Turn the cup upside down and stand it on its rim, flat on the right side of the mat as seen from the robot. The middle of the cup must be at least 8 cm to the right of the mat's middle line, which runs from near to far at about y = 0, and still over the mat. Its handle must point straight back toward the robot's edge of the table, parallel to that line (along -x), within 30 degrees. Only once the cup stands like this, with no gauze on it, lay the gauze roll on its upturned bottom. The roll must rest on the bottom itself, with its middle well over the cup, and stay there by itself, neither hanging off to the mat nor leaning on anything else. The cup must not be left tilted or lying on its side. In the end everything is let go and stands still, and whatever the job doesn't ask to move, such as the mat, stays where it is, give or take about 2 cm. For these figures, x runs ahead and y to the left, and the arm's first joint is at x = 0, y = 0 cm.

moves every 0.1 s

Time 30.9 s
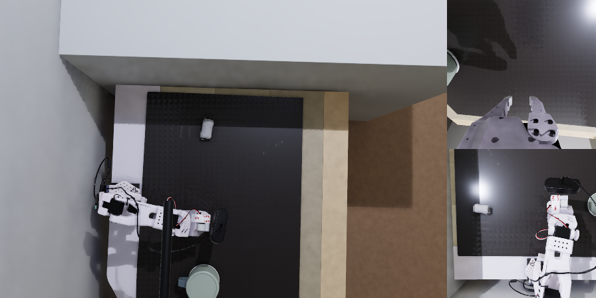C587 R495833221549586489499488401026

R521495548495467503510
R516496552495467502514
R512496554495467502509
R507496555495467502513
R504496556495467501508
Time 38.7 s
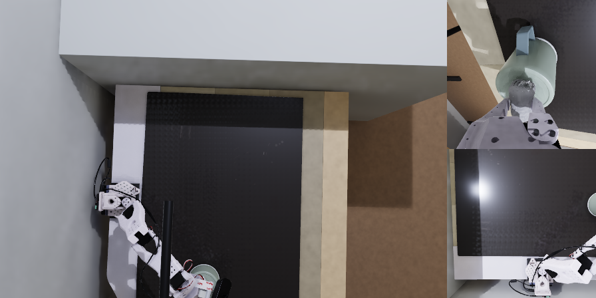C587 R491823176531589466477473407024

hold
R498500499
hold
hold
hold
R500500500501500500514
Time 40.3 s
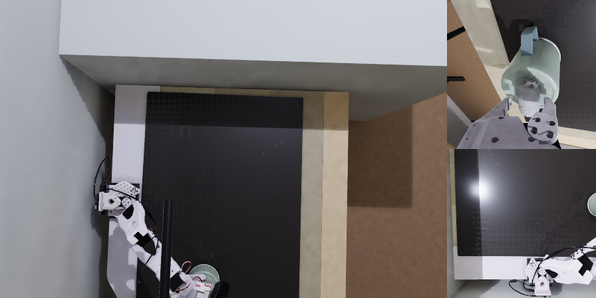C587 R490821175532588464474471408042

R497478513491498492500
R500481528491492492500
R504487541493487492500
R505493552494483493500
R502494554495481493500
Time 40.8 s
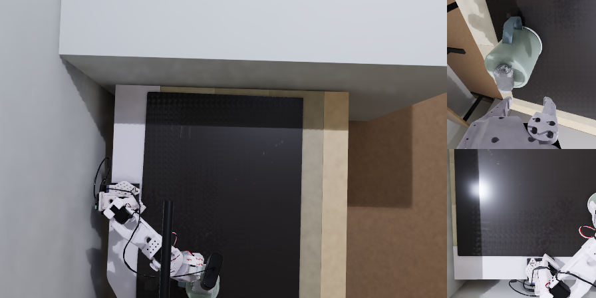C587 R489815189546579459483463409042

R497496553495481493500
R494495550495481492500
R493496537497485494500
R494497526498489495500
R497499514499494497500
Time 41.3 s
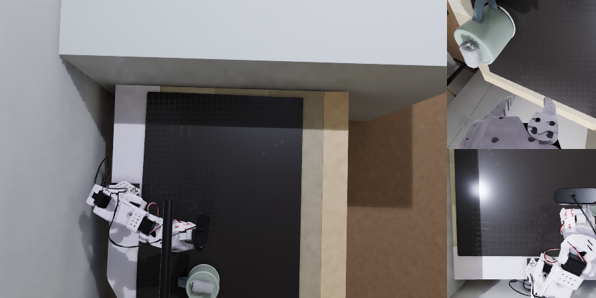C587 R487812209565569468502457410042

R500500507500497499500
R501502503
R501501503
R501501503
R501501503
hold
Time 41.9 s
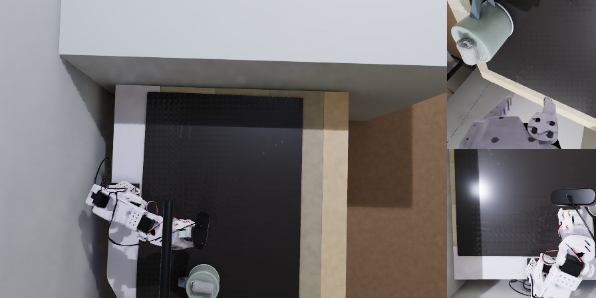C587 R488812210565569469503457410042

hold
hold
hold
hold
hold
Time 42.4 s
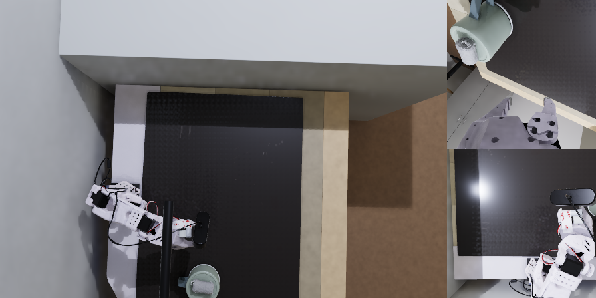C587 R488812210565569470504457410042

hold
hold
hold
hold
hold
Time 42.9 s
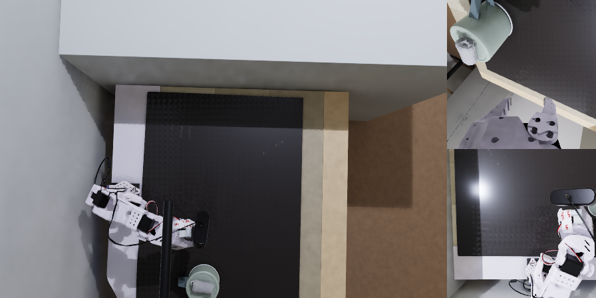C587 R488812210565569470504457410042

hold
hold
hold
hold
hold
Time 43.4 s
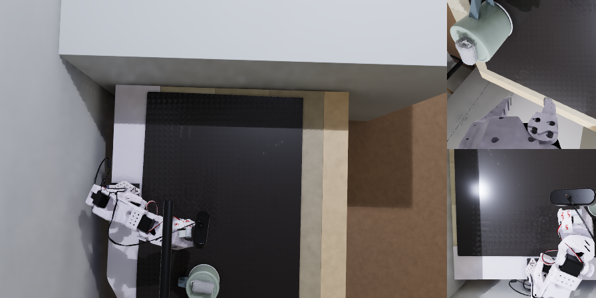C587 R488812210565569470504457410042

done
